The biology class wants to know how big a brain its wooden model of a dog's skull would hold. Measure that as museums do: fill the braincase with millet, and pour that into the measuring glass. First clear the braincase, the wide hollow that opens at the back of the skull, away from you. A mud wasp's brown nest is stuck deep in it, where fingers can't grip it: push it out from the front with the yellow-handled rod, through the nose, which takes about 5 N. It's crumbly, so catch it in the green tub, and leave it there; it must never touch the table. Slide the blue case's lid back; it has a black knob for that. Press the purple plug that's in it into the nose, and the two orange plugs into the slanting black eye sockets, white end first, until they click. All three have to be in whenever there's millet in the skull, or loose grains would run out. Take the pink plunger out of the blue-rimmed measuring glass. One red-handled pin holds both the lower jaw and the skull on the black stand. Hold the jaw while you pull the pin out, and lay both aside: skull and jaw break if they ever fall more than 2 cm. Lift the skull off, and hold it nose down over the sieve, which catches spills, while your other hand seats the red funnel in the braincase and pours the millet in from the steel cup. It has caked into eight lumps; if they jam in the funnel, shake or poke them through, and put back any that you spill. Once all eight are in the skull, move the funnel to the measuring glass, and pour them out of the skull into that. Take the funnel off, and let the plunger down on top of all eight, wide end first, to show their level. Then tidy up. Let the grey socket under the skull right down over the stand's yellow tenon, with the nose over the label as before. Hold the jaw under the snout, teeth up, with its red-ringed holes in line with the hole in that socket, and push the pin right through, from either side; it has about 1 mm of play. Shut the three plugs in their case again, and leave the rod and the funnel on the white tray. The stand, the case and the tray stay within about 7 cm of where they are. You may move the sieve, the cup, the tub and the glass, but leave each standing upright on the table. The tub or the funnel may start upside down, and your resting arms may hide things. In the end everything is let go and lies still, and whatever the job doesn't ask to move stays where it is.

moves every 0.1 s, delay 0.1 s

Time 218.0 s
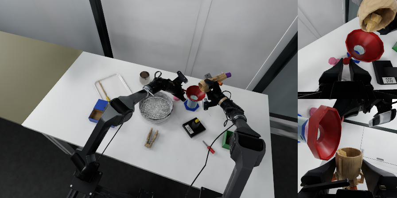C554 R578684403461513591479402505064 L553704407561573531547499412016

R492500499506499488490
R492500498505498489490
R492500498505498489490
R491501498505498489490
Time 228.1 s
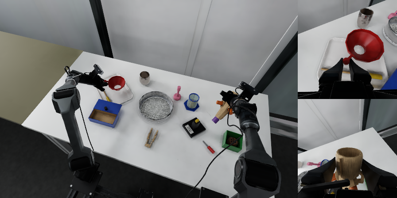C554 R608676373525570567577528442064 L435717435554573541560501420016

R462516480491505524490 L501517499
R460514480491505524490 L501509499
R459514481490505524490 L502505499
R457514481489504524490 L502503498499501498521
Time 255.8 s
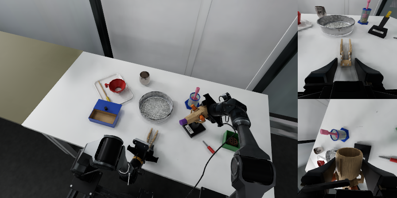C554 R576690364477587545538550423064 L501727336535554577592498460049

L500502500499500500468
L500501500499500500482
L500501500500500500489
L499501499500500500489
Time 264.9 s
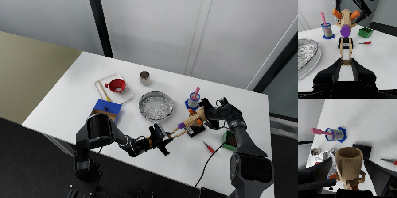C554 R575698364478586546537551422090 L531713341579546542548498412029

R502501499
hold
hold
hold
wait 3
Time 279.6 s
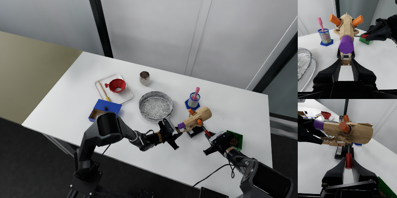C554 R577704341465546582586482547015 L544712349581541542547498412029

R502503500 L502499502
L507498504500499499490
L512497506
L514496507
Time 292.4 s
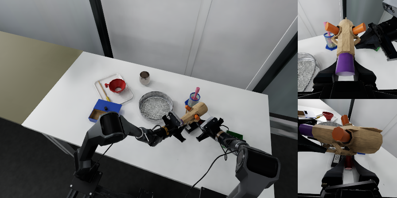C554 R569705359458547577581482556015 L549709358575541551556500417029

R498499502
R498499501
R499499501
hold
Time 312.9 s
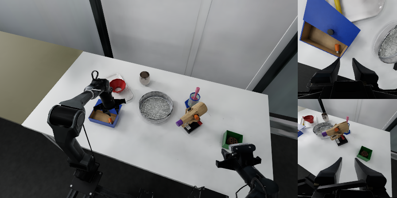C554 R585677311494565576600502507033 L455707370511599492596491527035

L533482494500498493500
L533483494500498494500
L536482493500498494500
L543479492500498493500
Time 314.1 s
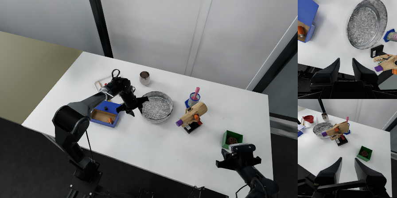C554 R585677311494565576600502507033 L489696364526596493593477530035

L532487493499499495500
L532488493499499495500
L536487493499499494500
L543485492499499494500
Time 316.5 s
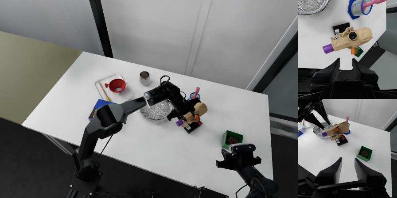C554 R585677311494565576600502507033 L552685351551586493582455535035

L513492498500499493500
L513493498500499493500
L513495497499500493500
L512496497499500494500
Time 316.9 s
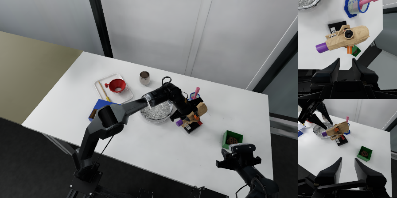C554 R585677311494565576600502507033 L555684351555583494579451536035

L512497497500500494500
L509497497500500495500
L506496497500501496500
L504495498500501497500
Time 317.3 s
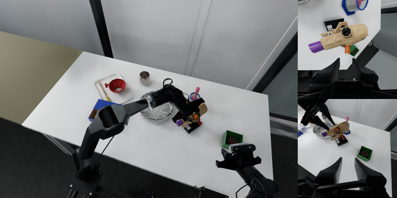C554 R585677311494565576600502507033 L558685350558581494577448538035

L503494499
L502494499
L502494499
L502495499
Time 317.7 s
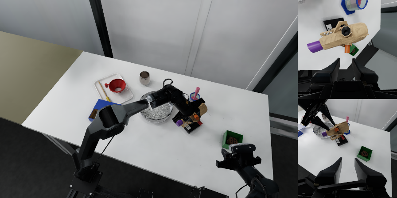C554 R585677311494565576600502507033 L558685350559581493576447538035

L501496500
L501496500
L500497500
L500497500
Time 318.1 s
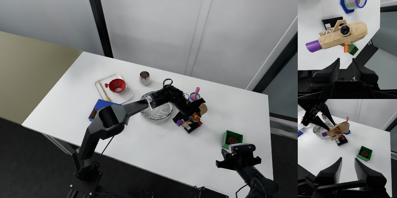C554 R585677311494565576600502507033 L559684350559580493576447537035

L500497500
L500498500
L500498500
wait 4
L503507504
L506513507
L507516509
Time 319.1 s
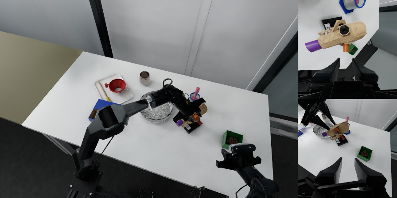C554 R585677311494565576600502507033 L559684350560580493576446537035

L507518509
L506516509
L505513509
L505511508
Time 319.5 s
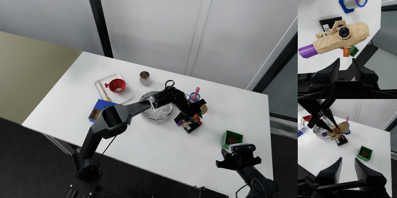C554 R585677311494565576600502507033 L561688351560580493576446536035

L504510508500500501500
L503509507
L502509506
L502510506
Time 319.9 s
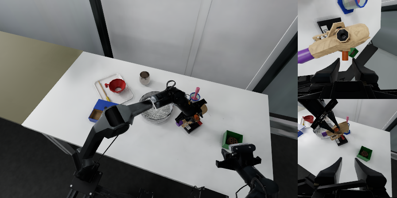C554 R585677311494565576600502507033 L563690353560580493576446536035

L501509505
L500507505
L500506504
L500505503
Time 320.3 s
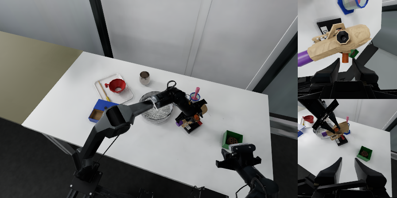C554 R585677311494565576600502507033 L563691353560580493576446536035

L500505503
L500505503
L499504502500500501472
L499503501500500500472
L499502500500501500486
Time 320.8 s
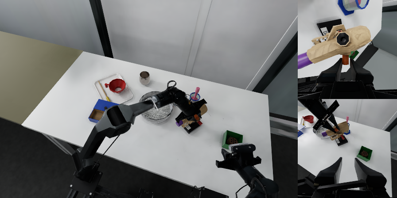C554 R585677311494565576600502507033 L563692354560580493576446536020

L499501500500500500490
L500501500500500500490
L500502500499500500490
L499501499
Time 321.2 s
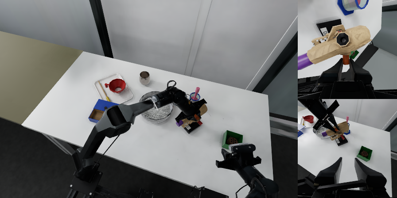C554 R585677311494565576600502507033 L563692354560580493576446536018

L499501500
hold
hold
L500499497
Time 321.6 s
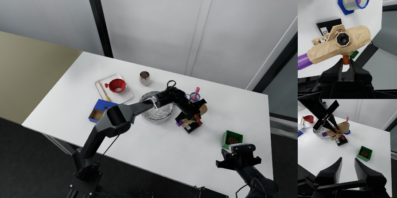C554 R585677311494565576600502507033 L563692354560580492576446536018

L500497494
L499494490
L499491486
L499488482
L499485477
L499486479
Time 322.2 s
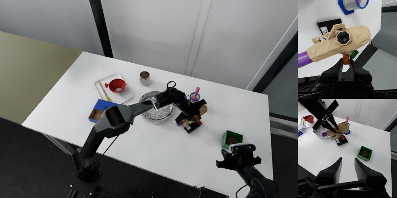C554 R585677311494565576600502507033 L563691353560579494575446537018

L499490486
L498495493
L498497496
L497496497
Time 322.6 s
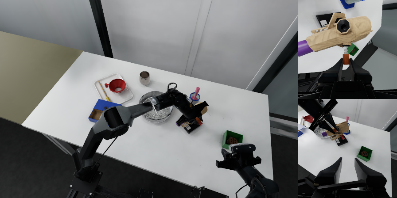C554 R585677311494565576600502507033 L564689349560579492576446537018

L498495498
L498496498
L499497498
L500498499
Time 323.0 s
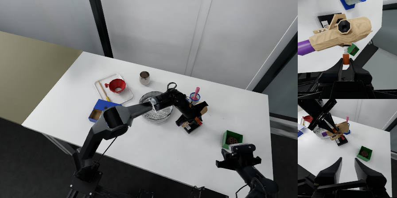C554 R585677311494565576600502507033 L563689348560580493576446536018

L501499499
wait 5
L488493497502502503490
L477487494503504505490
L465486493504505507490
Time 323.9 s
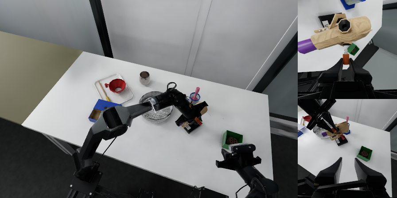C554 R585677311494565576600502507033 L561687348559581492577447535018

L458488493504506508490
L455492495504506508490
L453496498503506508490
L453498501503505507490
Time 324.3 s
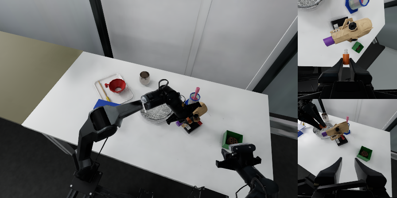C554 R585677311494565576600502507033 L548682345552585492583452528018

L453500501503505507490
L467501502503504505490
L467503502503504505490
L462504503503504505490
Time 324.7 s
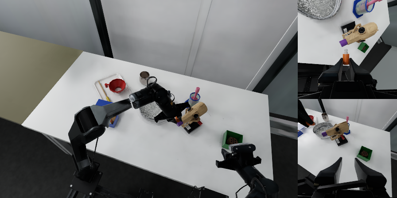C554 R585677311494565576600502507033 L535680345546588493587456523018

L455505503503505506490
L466504503502504505490
L466505503502504505490
L462506504502504505490
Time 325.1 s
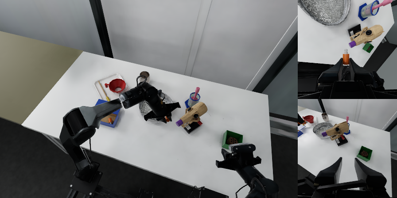C554 R585677311494565576600502507033 L524680345542591494590460518018

L455508504502504506490
L467507503502503504490
L467507503502504504490
L463508504502504505490
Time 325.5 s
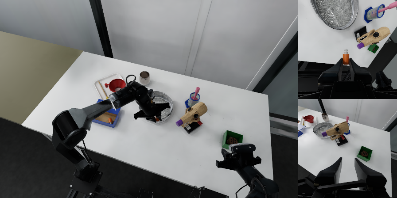C554 R585677311494565576600502507033 L512681347538592495592463514018

L456509505502504506490
L467508504501503504490
L467509504501504504490
L463510505501504505490
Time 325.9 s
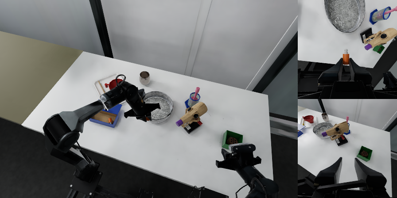C554 R585677311494565576600502507033 L500682348534594496594467510018

L457512505501504505490
L468509503501503504490
L467510504501504504490
L464512505501504505490
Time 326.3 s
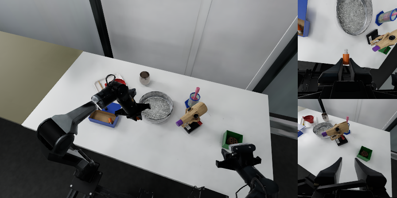C554 R585677311494565576600502507033 L489684351530595497595470507018

L457514507501504505490
L468511504501504504490
L468511504501504504490
L465513505501504505490
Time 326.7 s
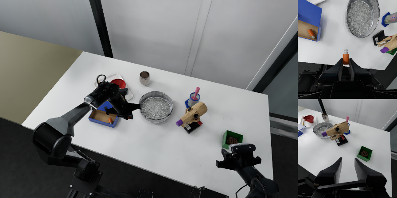C554 R585677311494565576600502507033 L478687353526596498596474503018

L458515507501504505490
L468512505501504504490
L469513505501504504490
L466514507501504504490
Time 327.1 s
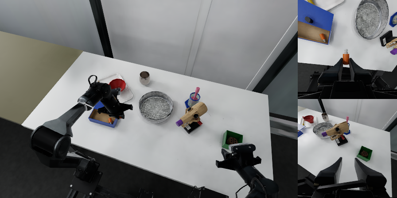C554 R585677311494565576600502507033 L467690356522598499598478499018

L460517509501504505490
L470513507501504504490
L471515509502504504490
L468518512502504504490
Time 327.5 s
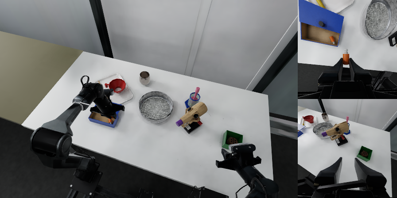C554 R585677311494565576600502507033 L456693358518598500598482495018

L462521514502504505490
L471518510501503504490
L472519511501504504490
L469521513501504504490
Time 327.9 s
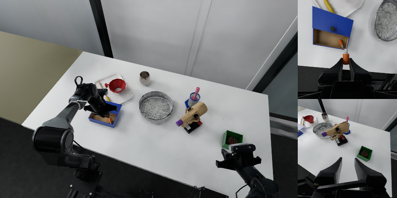C554 R585677311494565576600502507033 L446698362514599502599487491018

L464524516501504505490
L473520511501503504490
L474521512501504504490
L474522513501504504490
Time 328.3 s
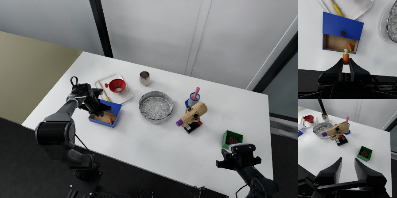C554 R585677311494565576600502507033 L437703367510599504599491487018

L473523514501504504490
L476521512501503504490
L484516508501502503490
L487514507500502502490
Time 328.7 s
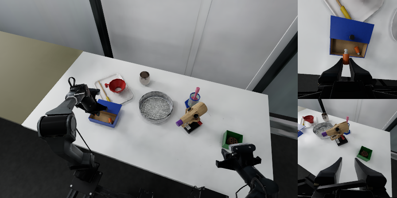C554 R585677311494565576600502507033 L430708372506600506599495484018

L489514506500502502490
L489513506
L490511506501501502490
L491510506
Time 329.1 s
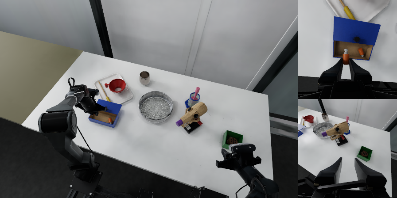C554 R585677311494565576600502507033 L427711373504600506598497482018

L491510506501501502490
L491510505
L491510506500502501490
L494508504
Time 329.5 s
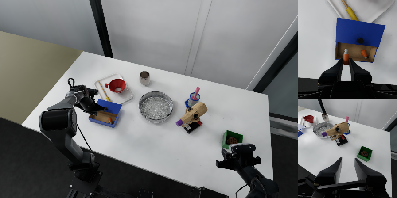C554 R585677311494565576600502507033 L425713375503600507598499481018

L496506503
L497504503
L497503503
L497503503
L497503502
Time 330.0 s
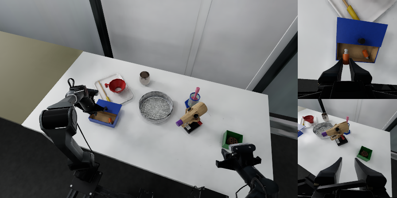C554 R585677311494565576600502507033 L424714375503600506598499480018

L498503502
L498502501
hold
hold
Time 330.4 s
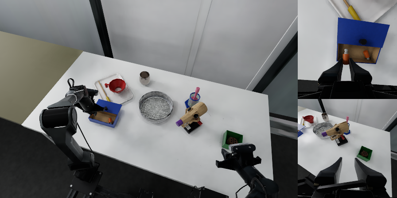C554 R585677311494565576600502507033 L423715376502600507598499480018

hold
hold
L500509500
L500516499501500500490
L500518498
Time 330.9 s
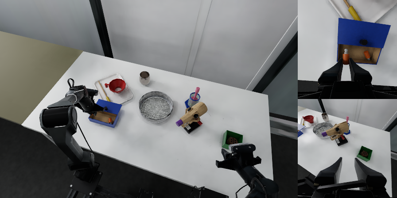C554 R585677311494565576600502507033 L423716377502600507598499480018

L500518496
L500516496
L501514497500500499490
L501513497
